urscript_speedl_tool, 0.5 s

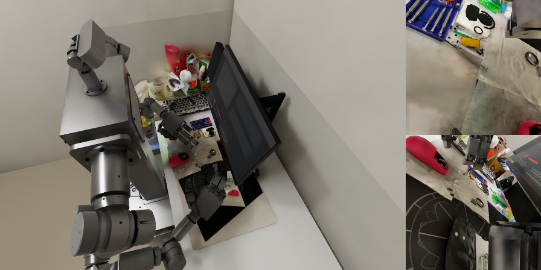R 0 829 338, -23 45 86, -95 8 -30, 109, tips -62 -35 151, -95 -159 147, -70 -178 144, -6 -90 64. L -108 913 609, 21 98 5, 91 -18 -39, 102, tips -60 58 143, -83 173 130, -61 198 127, -11 105 32. Camera 973, 0 82 57, 100 0 0

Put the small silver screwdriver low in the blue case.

speedl(in_tool([0.001, 0.000, 0.000, 0.00, 0.01, 0.00]), a=5) # right
rq_move(25) # right
set_thumb([0.000, 0.000, 0.000]) # right
set_index([0.000, 0.000, 0.000]) # right
set_middle([0.000, 0.000, 0.000]) # right
set_ring([0.000, 0.000, 0.000]) # right
speedl(in_tool([-0.003, -0.005, 0.009, -0.01, 0.02, -0.01]), a=5) # left
rq_move(47) # left
set_thumb([0.000, 0.000, 0.000]) # left
set_index([0.000, 0.000, 0.000]) # left
set_middle([0.000, 0.000, 0.000]) # left
set_ring([0.000, 0.000, 0.000]) # left
